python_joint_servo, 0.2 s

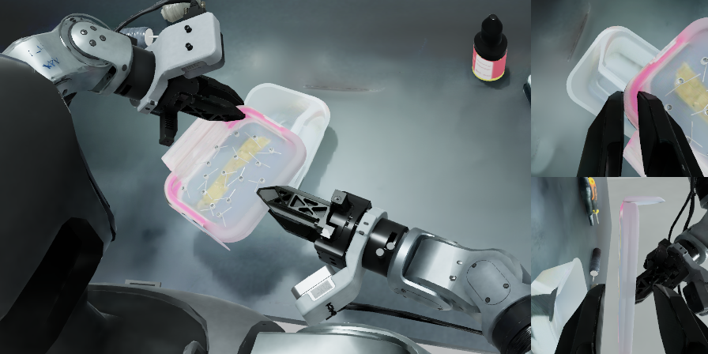R joints -12 -53 35 -11 -62 -32 -25, 182 -29 115, 33 94 -4, 10 1 99, 32. L joints -67 51 -44 -10 -42 60 -43, 284 27 111, 7 -63 -77, -97 -23 10, 10. Camera -17 -195 715, 34 27 -90, 14 -96 -23
right.servo_j([-0.202, -0.929, 0.616, -0.197, -1.076, -0.566, -0.444])
right.gripper.move(0.032)
left.servo_j([-1.165, 0.886, -0.775, -0.175, -0.725, 1.050, -0.759])
left.gripper.move(0.010)

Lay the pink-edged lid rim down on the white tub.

right.servo_j([-0.213, -0.907, 0.625, -0.198, -1.078, -0.555, -0.422])
left.gripper.move(0.000)
